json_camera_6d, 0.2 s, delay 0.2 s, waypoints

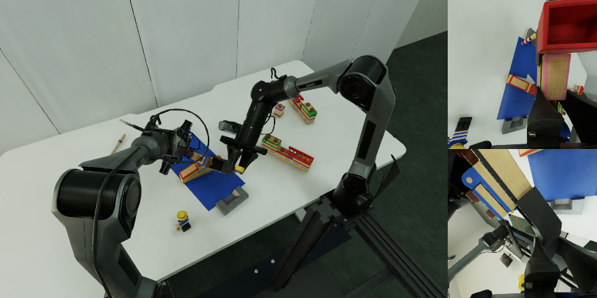R 34 55 783, -36 92 15, 78 21 59, 34. L -132 0 830, 6 8 100, 44 -90 5, 31. Camera 804, 0 -63 -78
{"right": {"position": [0.034, 0.055, 0.783], "rotation": [-0.510, -0.331, 0.794, 0.781, 0.208, 0.589], "gripper": 0.034}, "left": {"position": [-0.132, 0.000, 0.830], "rotation": [-0.895, -0.438, 0.087, 0.443, -0.895, 0.048], "gripper": 0.031}}

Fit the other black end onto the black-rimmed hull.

{"right": {"position": [0.021, 0.062, 0.790], "rotation": [-0.467, -0.378, 0.799, 0.778, 0.253, 0.575], "gripper": 0.000}, "left": {"position": [-0.131, 0.000, 0.830], "rotation": [-0.899, -0.430, 0.087, 0.435, -0.899, 0.048], "gripper": 0.000}}
